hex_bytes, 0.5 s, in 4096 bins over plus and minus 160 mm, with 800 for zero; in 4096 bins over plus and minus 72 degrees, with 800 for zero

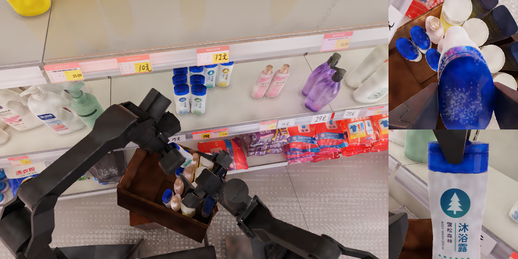R -6 654 212, -69 21 69, 63 -29 72, 80. L -72 628 250, 35 93 10, 59 -13 -79, 29. Camera 781, 1 89 45, 100 -1 0

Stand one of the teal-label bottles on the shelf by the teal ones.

7F87B59AF80C80F8062167FA8058088047FB806C98
